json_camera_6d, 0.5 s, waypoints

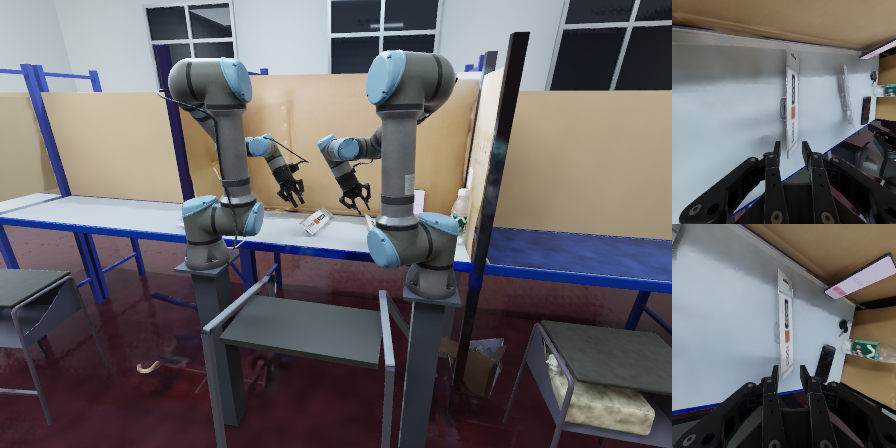R 113 -59 1302, 49 80 35, 87 -46 -16, 36. L -165 -92 1417, 48 87 13, 80 -37 -47, 36. Camera 731, 0 -93 -36
{"right": {"position": [0.113, -0.059, 1.302], "rotation": [-0.033, -0.387, 0.922, 0.871, -0.462, -0.163], "gripper": 0.036}, "left": {"position": [-0.165, -0.092, 1.417], "rotation": [0.362, -0.334, 0.870, 0.799, -0.369, -0.474], "gripper": 0.036}}

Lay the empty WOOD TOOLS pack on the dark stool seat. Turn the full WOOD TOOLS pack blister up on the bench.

{"right": {"position": [0.107, -0.046, 1.308], "rotation": [-0.043, -0.353, 0.935, 0.858, -0.492, -0.147], "gripper": 0.035}, "left": {"position": [-0.165, -0.092, 1.417], "rotation": [0.367, -0.334, 0.868, 0.797, -0.368, -0.479], "gripper": 0.036}}
